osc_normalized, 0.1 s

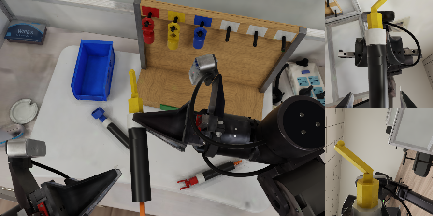R 252 53 461, -3 100 6, 19 6 -98, 26. L 174 78 447, 67 -74 7, -19 -8 98, 50. Camera 120 1 817, 40 8 -91, 19 -98 0

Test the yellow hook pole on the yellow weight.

[0.000, 0.000, 0.000, 0.000, 0.000, 0.000, 1.00, 0.027, -0.016, 0.009, -0.010, -0.003, 0.003, -0.15]
